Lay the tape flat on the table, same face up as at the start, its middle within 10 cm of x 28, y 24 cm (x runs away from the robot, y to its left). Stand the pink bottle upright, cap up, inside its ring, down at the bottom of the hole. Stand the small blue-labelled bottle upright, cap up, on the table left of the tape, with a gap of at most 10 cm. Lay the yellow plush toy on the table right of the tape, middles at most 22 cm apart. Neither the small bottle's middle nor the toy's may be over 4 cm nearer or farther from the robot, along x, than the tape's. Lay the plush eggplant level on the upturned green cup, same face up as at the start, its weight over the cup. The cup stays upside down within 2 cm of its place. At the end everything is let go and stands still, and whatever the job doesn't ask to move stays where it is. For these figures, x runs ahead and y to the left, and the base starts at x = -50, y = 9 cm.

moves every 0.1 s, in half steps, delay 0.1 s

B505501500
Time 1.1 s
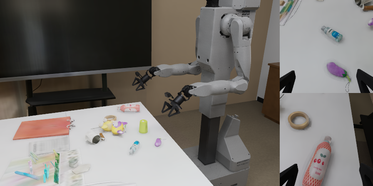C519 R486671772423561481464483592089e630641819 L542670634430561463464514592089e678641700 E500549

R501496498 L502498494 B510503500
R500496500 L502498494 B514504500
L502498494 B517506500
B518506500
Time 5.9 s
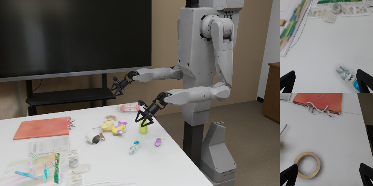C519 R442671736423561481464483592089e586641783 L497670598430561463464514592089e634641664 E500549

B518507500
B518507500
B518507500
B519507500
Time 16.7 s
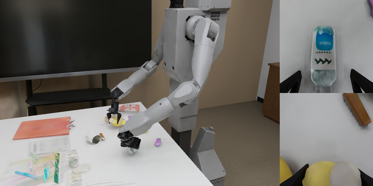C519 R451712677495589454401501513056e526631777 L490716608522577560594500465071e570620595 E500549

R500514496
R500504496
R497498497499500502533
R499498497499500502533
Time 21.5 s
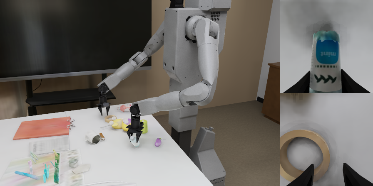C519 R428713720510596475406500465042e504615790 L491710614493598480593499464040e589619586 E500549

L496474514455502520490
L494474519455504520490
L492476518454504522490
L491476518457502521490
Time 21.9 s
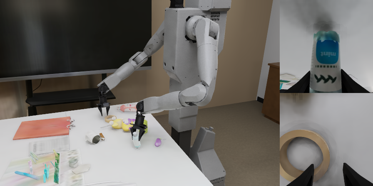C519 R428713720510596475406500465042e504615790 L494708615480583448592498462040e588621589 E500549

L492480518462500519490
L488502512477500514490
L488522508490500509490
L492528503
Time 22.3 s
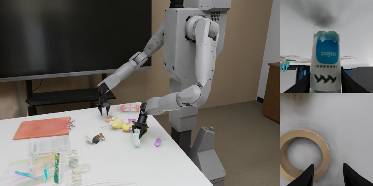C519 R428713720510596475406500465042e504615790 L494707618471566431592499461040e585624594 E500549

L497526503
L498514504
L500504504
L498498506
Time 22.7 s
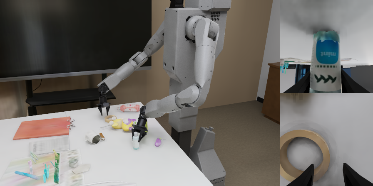C519 R428713720510596475406500465042e504615790 L493711617471564429592499461040e584625597 E500549

L498498506
L498498504
hold
hold
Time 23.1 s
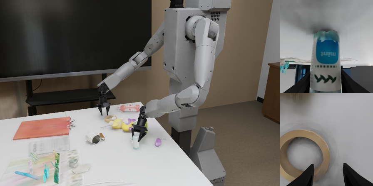C519 R428713720510596475406500465042e504615790 L493711618471565429592499462040e584625597 E500549

L500498500500500500533
L500498500500500500533
L500500500500500500529
L501500498498500499509
hold
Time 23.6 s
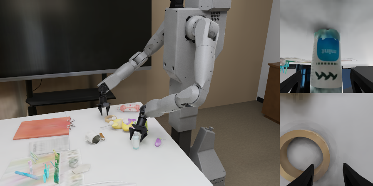C519 R428713720510596475406500465042e504615790 L493711618471565430592500461071e584625597 E500549

hold
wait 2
R502510501 L502490510
R502520501 L508482518
R503536497 L517466537504500500500
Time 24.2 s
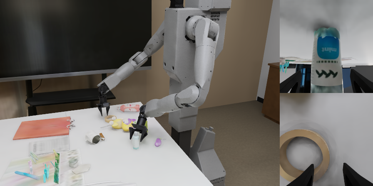C519 R428714721509596475406500465042e504616789 L493710619471564429592500462071e584625597 E500549

R506546492 L527454550508500497500
R511540485 L547460548525496491500e543498485
R506530485 L568472535541492485500e565492473
R499512493500500500460 L596492518548488479500
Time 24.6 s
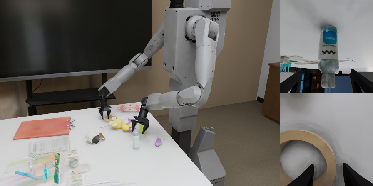C519 R430723720510596475406501465042e505618785 L498701630475574438593502464071e588624595 E500549

R494502498502500501460 L601498507547490480500
R496498500501500503474 L603506501547490480500
R494496500499500502484 L606512500547490480500
R499498502500500500484 L598520497547488485500
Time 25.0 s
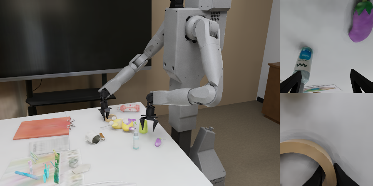C519 R430724719510596475406501465017e505619784 L516700633490594468596501472071e603620587 E500549

R499500502500500500484 L597530497547490485500
L580548494536492487500
L559560494524494490500
L529554497511498494500
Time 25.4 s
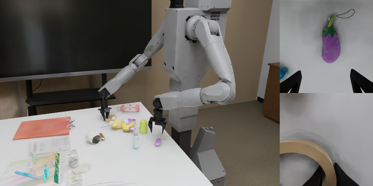C519 R430724719510596475406501465017e505619784 L530706632498600497598501479071e617615581 E500549

L516544504504500495500
L502522505
L500506506
hold
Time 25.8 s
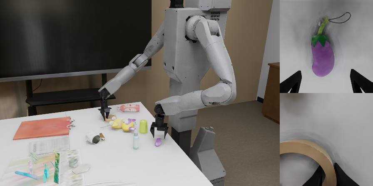C519 R430724719510596475406501465017e505619784 L533714632501600500598499480071e619616583 E500549

hold
hold
R500486500
R500472500
R502448496
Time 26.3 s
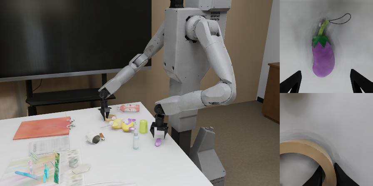C519 R430723719510596475407500464017e505618785 L533713633501600500598499480071e619616583 E500549

R503430493
R518416466500504500490
R533414447500508500490
R548424420498508499490
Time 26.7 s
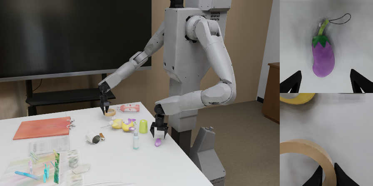C519 R430708716508597477406500467017e505615791 L533713633501600500598499480071e619616583 E500549

R557436404498506499490
R563452394498506499490
R568464387498506499490
R569480386498506499490
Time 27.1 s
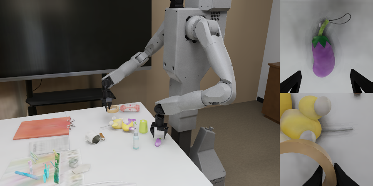C519 R439695698506597476403499474017e506616790 L533713633501600500598499480071e619616583 E500549

R568488383496504498490
R568500383498506499490
R566506382498506499490
R564518381498506499490
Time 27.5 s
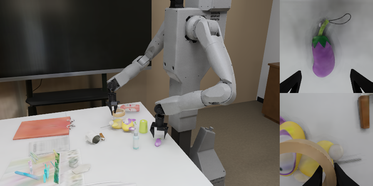C519 R452694677506597475402500479017e509623779 L533713633501600500598499480071e619616583 E500549

R563528383498506499490
R559546393498508499490e550544404
R560558397498508499490e559542399
R560582412499508497490
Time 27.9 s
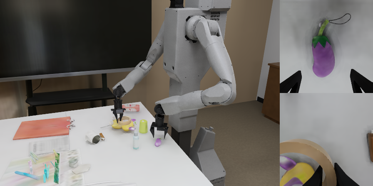C519 R463700656503597474401499483017e514630762 L533713633501600500598499480071e619616583 E500549

R553596424500506496490
R536590454
R521576476
R507554494
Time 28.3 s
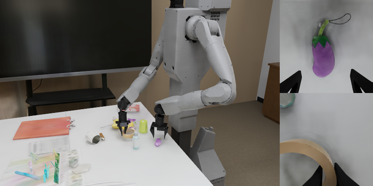C519 R472718643504597474401500486017e523634746 L533713633501600500598499480071e619616583 E500549

R499538502e521506476
R499518502e517506485
R504506495
R512500492498500499526
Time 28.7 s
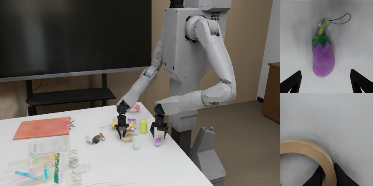C519 R469724645502597475401499488017e526635743 L533713633501600500598499480071e619616583 E500549

R509500493498500499526
R505502498498500499522
R505500498
R503500497
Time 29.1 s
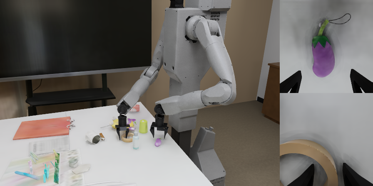C519 R470724645503597475401500488041e526635743 L533713633501600500598499480071e619616583 E500549

hold
hold
hold
hold
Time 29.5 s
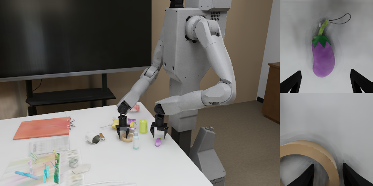C519 R471724644503597475401500488041e527635743 L533713633501600500598499480071e619616583 E500549

hold
R500486504 L500506500
R500472506 L496512500500504500500
R487446516498502499500 L493524501
R473430530496506500500 L493536501500506500500
R429436540487514501500 L492538503
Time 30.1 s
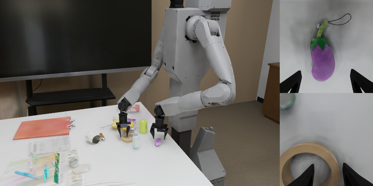C519 R472716643504596472401501487041e526635746 L533717633501600500597499478071e618617584 E500549

R390448547478520500500 L495538502
R385470543478520500500e493498512 L496528500500500500495
R401484535482518501500e493498497 L497520501500500500495
R440498521489510500500 L498510499499500502492
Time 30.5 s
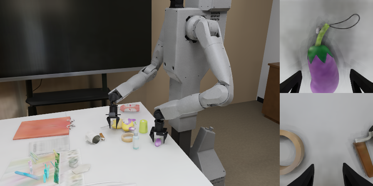C519 R449705652499591458400499502041e523634752 L532723633501600501597499476068e617619587 E500549

R470500505494502498500 L498504499499500502492
R483496499 L500502500500500500492
R489496500 L500500500500500500492
R494496498 L500500500500500500492
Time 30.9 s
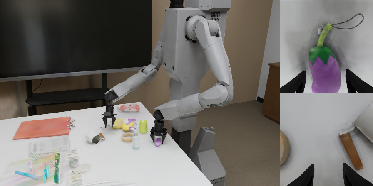C519 R445707655498589455400501505041e522634752 L532724633501600501597500476056e617619587 E500549

R496496498 L500502500500500500492
R496496498 L498500499500500500492
R496498498 L500500500500500500492
L499500502500500500492
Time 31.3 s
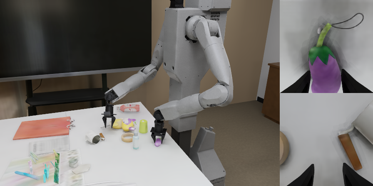C519 R444707655498589455400500505041e522634752 L532724633501600500597499476043e617619587 E500549

L499500502500500500492
L499500502500500500492
L500500500500500500492
L501500498498500499492
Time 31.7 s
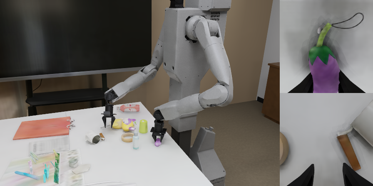C519 R444706655498589455400500505041e522634752 L532724633501600501597500476033e617620587 E500549

L501500498498500499495
L500500500500500500495
L500500500500500500506
hold
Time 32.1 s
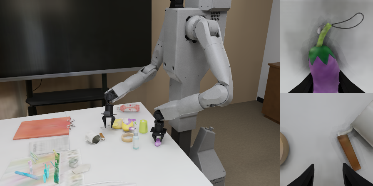C519 R444706655498589455400500505041e522634752 L532724633500600500597500476032e617620587 E500549

L500484500
L500470500
L495442507
L492422508500498500500
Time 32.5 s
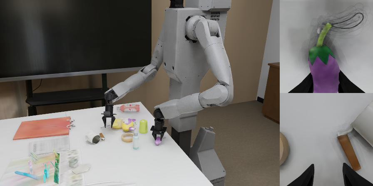C519 R444706655498589455400500505041e522634752 L532720635501600501597499475032e617619587 E500549

L470410535499494502500
L451408560499492502500
L437422595503494503500
L425436614502494505500
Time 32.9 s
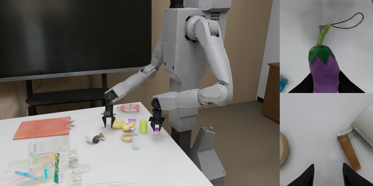C519 R444706655498589455400500505041e522634752 L528704641503600499598497480032e613619586 E500549

L425456620503494503500
L426468623503494503500
L433478604501494503500
L441484590501494503500
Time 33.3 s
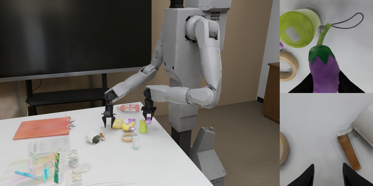C519 R444706655498589455400500505041e522634752 L514696664501600500599499484032e600628598 E500549

L456490564
L472496542e458506524
L487498516e474500505
L490498498
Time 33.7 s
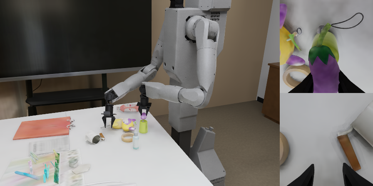C519 R444706655498589455400500505041e522634752 L507694677500600501599500486032e590631607 E500549

L495498496
hold
hold
L498506495
L497512492
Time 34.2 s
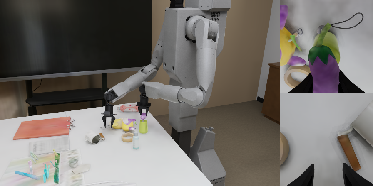C519 R444706655498589455400500505041e522634752 L507695677500600500599500486032e589631607 E500549

L499526493
L499534493
L502530496
L506522502
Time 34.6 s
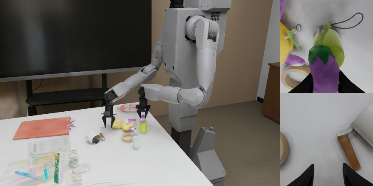C519 R444706655498589455400500505041e522634752 L506699674500600499599500487032e589631607 E500549

L506512507
L503504508
L502500505501500498538
L501500503501500498538
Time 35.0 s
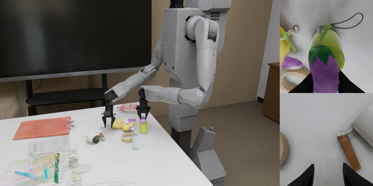C519 R444706655498589455400500505041e522634752 L506701674500600499599500487039e590632607 E500549

L501500503500500500525
L501500503500500500506
hold
hold
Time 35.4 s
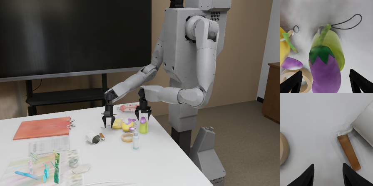C519 R444706655498589455400500505041e522634752 L506701674500600499599500487069e590632608 E500549

R501490509497502501540 L499484502
R502482516495506502540 L500468500
R505472530488514504534 L510444496506492500500
R511474546482520506515 L518428492511484500500
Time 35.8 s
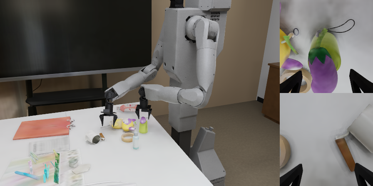C519 R443702654495587451400499507080e525635754 L507697676501600501599499487069e591631607 E500549

R520482562475532507506 L553440476520468499500
R527486556473534508500 L588460476528458501500
R526494541478526506500e597518527 L584490485519470497500e614498491
R529490536475526507500e601516518 L592496486519470495500e630496506
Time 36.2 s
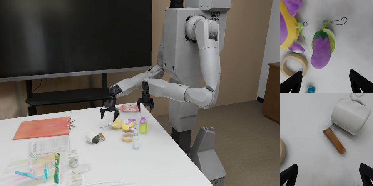C519 R442697666479578441404495528089e539638762 L512685672497599513600503507069e601630602 E500549

R523492529482520506500 L561498495514482497500
R526490530480524507500 L565492490517476501500e611494520
R516490530482520506500 L545496490511482500500e583498525
R516486539479526509500 L550496488512478503500e599494532
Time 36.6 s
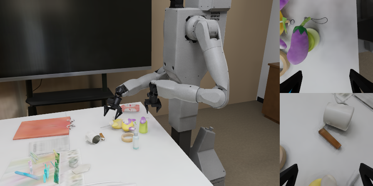C519 R444693672464567436410494544089e555640764 L522684670495597522598500521069e618629604 E500549

R518494531485520505500 L545504501509488499500
R524492547480528507500 L552502504512486498500e580492533
R520482567474540511500 L544498494509488499500e573492532
R526478580471548514500 L539496490506490502500e570490531
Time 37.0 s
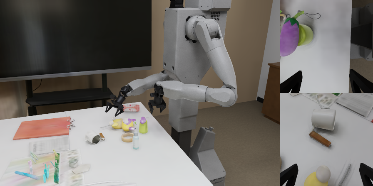C519 R445689681446555436421494561089e570640763 L529683668492596527595499532069e632628609 E500549

R539494590475548507500 L536504506
R538494591476548505500 L519504512
R536494597478546500500
R530490605482548497500e575476503 L494496498e509508530
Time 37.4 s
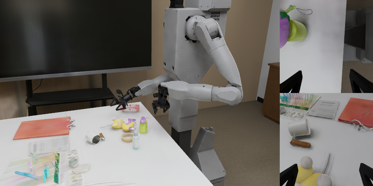C519 R449686700423539450447502585089e591637758 L535684668491595530594498534069e640627612 E500549

R531496614488544487500e560476522 L497498497e513508536
R530498622494536478500 L501500507
R528504622499530465500 L511502511
R527508613501524455500e514490534 L500500494
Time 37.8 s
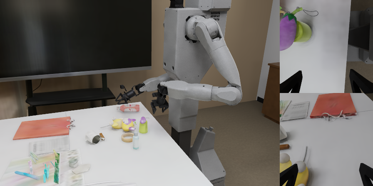C519 R453685725415546473476513596089e602633759 L533683669490595529594500534069e641628616 E500549

R525510592503514450500e489498552 L496500490e510506532
R519508586508504449500 Le513508538
R511508584510502448500 L503500510
R507508568510500450500 L503500508
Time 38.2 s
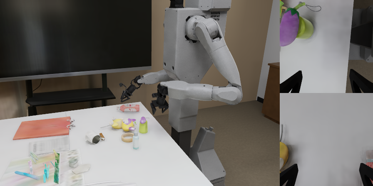C519 R461689745437576483492516598089e602632766 L532683667489595528594501535069e642629619 E500549

R500502543507498462500e421488651 L499500493
R501504535507494468500e411466697 L497500492e509506530
R506510544511494468500e400452707 Le510506534
R513514548511494461500e385438712 L501500507
